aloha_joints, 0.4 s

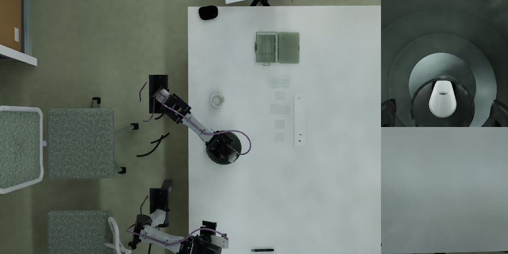R joints -14 74 90 -78 -6 -11, 272 -358 309, 47 0 -88, -3 -100 -1, 90. L joints -41 111 80 -38 0 0, 334 22 92, 27 -23 -94, -66 -76 -1, 66. Camera 173 176 1987, -1 -2 -100, 100 0 -1
[-0.713, 1.935, 1.396, -0.672, -0.001, 0.003, 0.74, -0.239, 1.288, 1.564, -1.369, -0.111, -0.187, 1.00]

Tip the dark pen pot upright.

[-0.712, 1.975, 1.393, -0.663, -0.001, -0.005, 0.74, -0.239, 1.288, 1.564, -1.369, -0.111, -0.187, 1.00]
